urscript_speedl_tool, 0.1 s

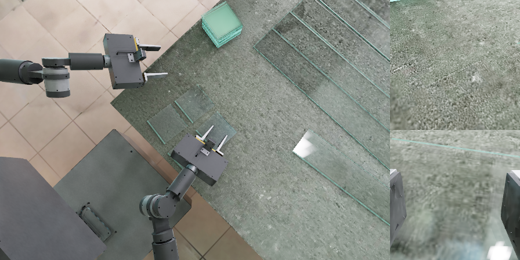R 74 865 122, 51 49 71, 81 0 -58, 46. L -115 797 350, 85 48 21, 24 -1 -97, 85. Base. Head 0 48. Camera 885, 0 99 16, 100 0 0

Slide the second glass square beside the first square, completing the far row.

speedl(in_tool([0.089, 0.028, -0.069, 0.05, 0.06, 0.02]), a=5) # right
rq_move(120) # right
speedl(in_tool([0.000, 0.000, 0.000, 0.00, 0.00, 0.00]), a=5) # left
rq_move(5) # left
set_base([0.000, 0.000, 0.00])
set_head([0.00, 0.00])
